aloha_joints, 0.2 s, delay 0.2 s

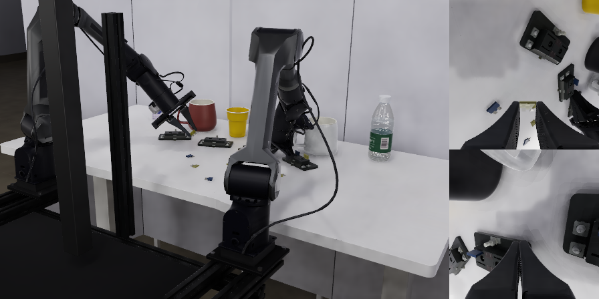R joints 14 114 -67 58 23 -9, 429 -109 19, 38 47 -79, -32 -74 -59, 0. L joints -20 97 -51 -56 28 -24, 338 98 66, 32 -53 -78, 65 -48 59, 16. Camera -826 -796 500, 79 53 -32, 56 -83 0
[-0.347, 1.687, -0.897, -0.975, 0.487, -0.422, 0.16, 0.243, 1.993, -1.164, 1.004, 0.406, -0.163, 0.00]

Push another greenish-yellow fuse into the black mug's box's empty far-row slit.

[-0.687, 1.748, -0.937, -1.051, -0.046, 0.135, 0.00, 0.243, 1.993, -1.164, 1.004, 0.406, -0.163, 0.00]
